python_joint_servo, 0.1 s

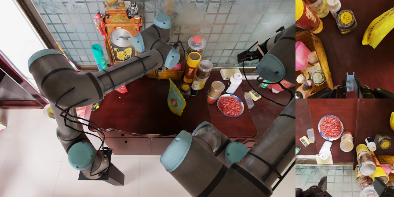R joints 44 -128 110 -95 -70 -42, 368 -410 427, 49 -1 -87, 0 100 -1, 88. L joints 41 -74 85 -104 -88 -118, 509 -24 245, 6 -1 -100, -93 35 -6, 19. Camera -181 29 983, 53 3 -84, 1 -100 -3
right.servo_j([0.775, -2.228, 1.927, -1.650, -1.228, -0.729])
right.gripper.move(0.088)
left.servo_j([0.715, -1.290, 1.481, -1.808, -1.534, -2.066])
left.gripper.move(0.019)

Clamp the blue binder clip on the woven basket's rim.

left.servo_j([0.836, -1.187, 1.443, -1.890, -1.516, -2.219])
left.gripper.move(0.000)
